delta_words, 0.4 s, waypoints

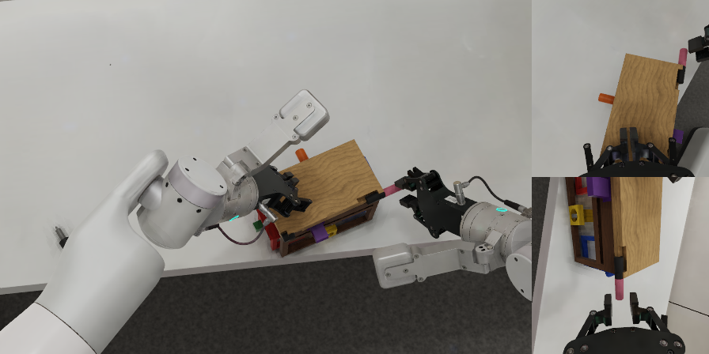R 192 936 369, -44 70 56, -31 -71 64, 21. L 29 917 377, 45 78 42, 68 1 -73, 3. Camera 1060, 0 92 39, 100 0 0

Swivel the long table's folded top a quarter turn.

R up 1 tipaway 0 open 1 L left 30 down 3 away 8 tipnear 1 ccw 5 tipleft 1 open 1
